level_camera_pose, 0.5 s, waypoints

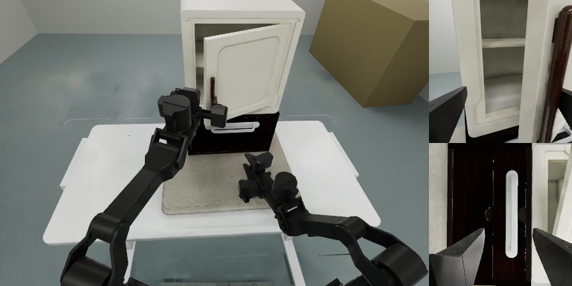R 128 592 500, -43 4 90, -1 -100 4, 48. L -31 386 564, 23 0 97, 97 0 -23, 86. Camera 778, 2 71 70, 100 -3 0
R532648375457504590499400504048 L492597391523500597597500477086

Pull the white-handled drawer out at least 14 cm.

R531647383456503590499400503050 L488596398514500599599500486086
